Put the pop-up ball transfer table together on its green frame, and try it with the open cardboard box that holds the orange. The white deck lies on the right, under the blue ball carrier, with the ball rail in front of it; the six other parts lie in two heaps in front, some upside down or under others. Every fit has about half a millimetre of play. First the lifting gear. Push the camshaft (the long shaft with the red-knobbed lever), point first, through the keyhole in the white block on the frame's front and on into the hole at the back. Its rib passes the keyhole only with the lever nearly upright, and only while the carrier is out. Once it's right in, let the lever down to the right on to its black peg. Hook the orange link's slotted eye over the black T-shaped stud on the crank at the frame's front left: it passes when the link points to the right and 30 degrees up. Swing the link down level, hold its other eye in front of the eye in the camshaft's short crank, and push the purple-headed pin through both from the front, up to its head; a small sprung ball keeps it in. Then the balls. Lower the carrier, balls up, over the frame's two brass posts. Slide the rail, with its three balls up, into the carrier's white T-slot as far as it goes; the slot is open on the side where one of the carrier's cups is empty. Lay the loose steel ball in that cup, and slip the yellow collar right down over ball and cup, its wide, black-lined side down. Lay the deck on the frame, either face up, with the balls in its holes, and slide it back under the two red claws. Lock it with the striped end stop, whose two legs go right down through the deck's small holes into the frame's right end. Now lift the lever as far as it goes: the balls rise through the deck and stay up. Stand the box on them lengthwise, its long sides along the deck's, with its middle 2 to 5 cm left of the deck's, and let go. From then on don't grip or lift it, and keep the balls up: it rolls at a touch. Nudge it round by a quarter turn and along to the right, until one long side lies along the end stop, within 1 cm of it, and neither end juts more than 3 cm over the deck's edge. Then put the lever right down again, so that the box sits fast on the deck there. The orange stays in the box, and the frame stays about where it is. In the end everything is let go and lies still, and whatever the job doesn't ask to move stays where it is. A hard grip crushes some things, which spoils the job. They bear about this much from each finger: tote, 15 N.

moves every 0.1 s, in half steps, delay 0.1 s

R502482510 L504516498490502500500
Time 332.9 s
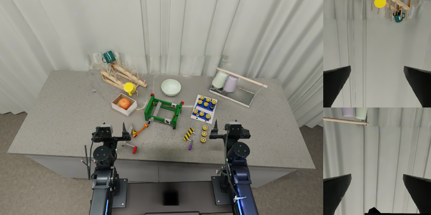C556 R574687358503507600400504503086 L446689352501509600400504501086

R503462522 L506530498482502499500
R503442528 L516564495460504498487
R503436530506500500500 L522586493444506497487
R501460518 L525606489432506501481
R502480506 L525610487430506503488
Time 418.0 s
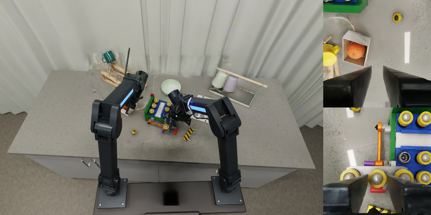C556 R506732381465593511528499596029 L458708391470593520469511405017

R437490511502502510490
R447502513500502508490
R449512516500502508490
R445514511500502508490
R462504508500502508490
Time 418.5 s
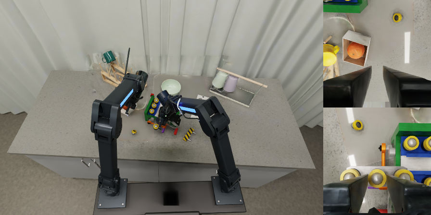C556 R492736383463592511530500596029 L458708391470593520469511405017

R477506513502502508490
R487512515502500506490
R489516515
R491512514
R489506515502500506490
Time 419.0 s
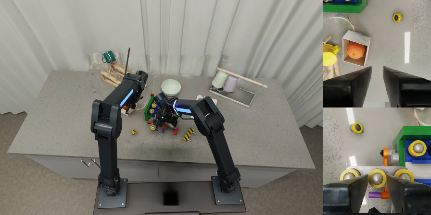C556 R490740383462592511530501595029 L458708391470593520469511405017

R491502514502500506490
R493502514502500506490
R495504516502500506490
R495504516
R493498512502498506490
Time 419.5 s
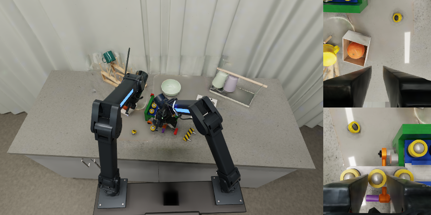C556 R490743385462592512531500595029 L458708391470593520469511405017

R494492510502498506490
R494492508
R494492508
R494492508
R494494506
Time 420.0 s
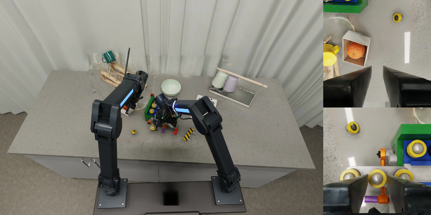C556 R489743386461591512531500595029 L458708391470593520469511405017

R496496504
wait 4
R500502500
R500504498498502500490
R500508498
R500512498
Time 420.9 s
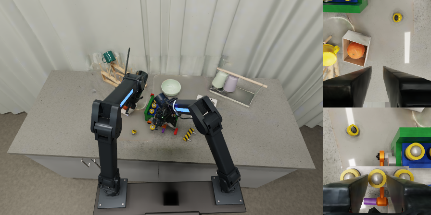C556 R489743386460591512530501595029 L458708391470593520469511405017

R500510498
R500508498
R500506498
R502506496
R502506496
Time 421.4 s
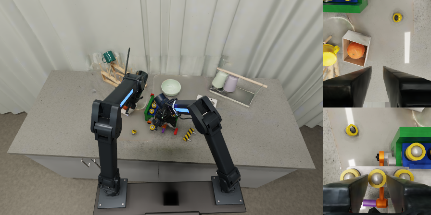C556 R488744387459590513530501595029 L458708391470593520469511405017

R502506496
R502506496
R502504496
R502504496
R502504496
R502504496
R502504496
R502504496
R502504496
R502504496
R502502496
R504502496
R506500496
R506500496498500496490
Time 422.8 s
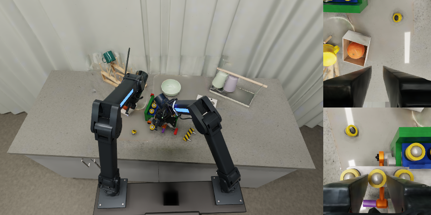C556 R488744387459590513531501595029 L458708391470593520469511405017

R508500496498500494490
R508500496496500490490
R508502498497502488490
R506502500497500486490
R506502502497500488490
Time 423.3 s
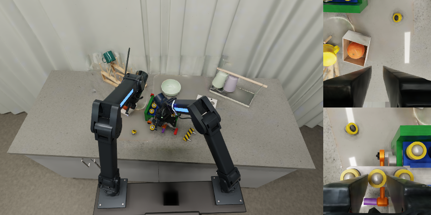C556 R489744386463592511531501595029 L458708391470593520469511405017

R508502504498500490490
R508500508500502492490
R510500510502502494490
R509500514504502494490
R509500516504500494490
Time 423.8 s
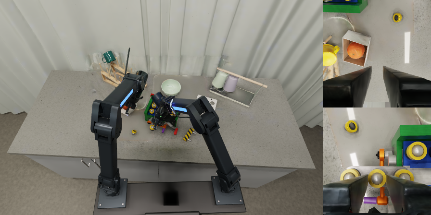C556 R489744387466594509531502595029 L458708391470593520469511405017

R511500521504500494490
R511500521
R511500517
R509500514
R510498510
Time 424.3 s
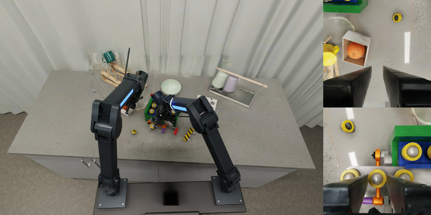C556 R489744389467594509531501595029 L458708391470593520469511405017

R510498510
R508500510
R508500510
R508500508
R506498506
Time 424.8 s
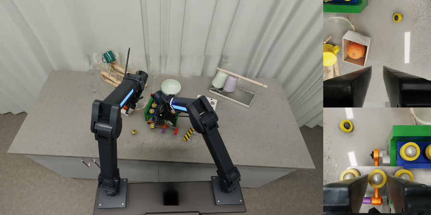C556 R489744389467594510531501595029 L458708391470593520469511405017

R506498504
R506500504
R504500504
R504500504
R504500502
R504498502
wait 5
R504500502
R504500504
R506502508
R507502514
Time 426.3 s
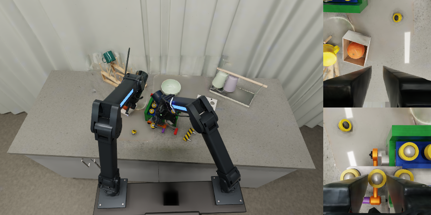C556 R490744390468594510530500595029 L458708391470593520469511405017

R507502518
R509504522
R509504528506502498505
R510506533508502498500
R512506537508504498514
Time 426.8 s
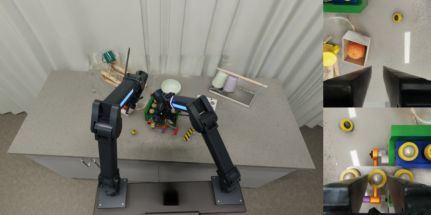C556 R490744391468594508530502595029 L458708391470593520469511405017

R507506524
R495504514
R486504507500494506495
R480502501500494508494
R478502501500494510500
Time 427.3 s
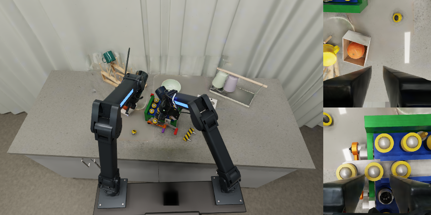C556 R496745398473595513534497594036 L458708391470593520469511405017

R478502505500494510500
R478502507500494510500
R478502507500492510500
R478502505498492510500
R476502503498494510500
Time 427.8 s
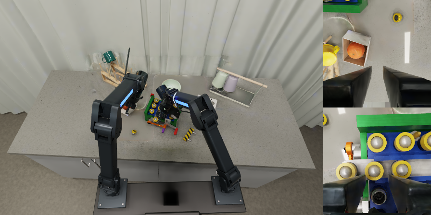C556 R497745401473595513534497594036 L458708391470593520469511405017

R478502503498494510500
R476502505500494510500
R478502505500494510500
R478502507500494510500
R478502507498492510500
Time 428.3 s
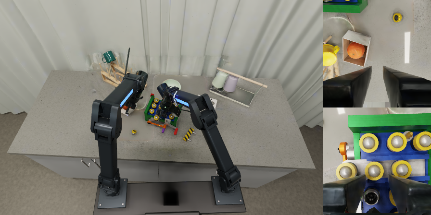C556 R498745404473595513534497594036 L458708391470593520469511405017

R478502505500492510500
R480502509500494510500
R478504507500494508500
R478504505500494508500
R478502507500494510500
